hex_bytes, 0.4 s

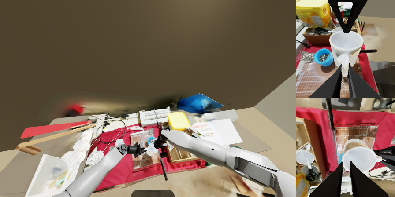R 78 803 274, -17 99 -3, -97 -17 -18, 17. L -21 840 258, 84 52 14, 17 -1 -99, 13. Base. Camera 1031, 0 67 74, 100 0 0

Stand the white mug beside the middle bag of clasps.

7BC6D464A80A79C9D4CF56A97EF63899182B734FFF800800800
